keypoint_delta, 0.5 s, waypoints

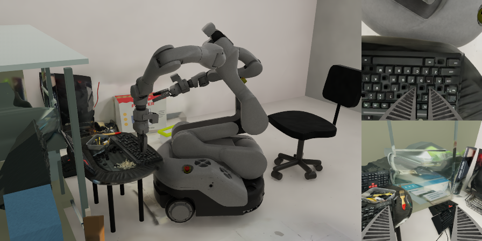R -173 624 2149, -93 36 -4, -5 -2 100, 119. L -206 791 1695, 0 100 0, 53 0 -85, 20. Base. Camera 837, 0 34 94, 100 0 0

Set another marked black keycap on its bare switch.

R500500500 L370504557501499494495499501 B500500500
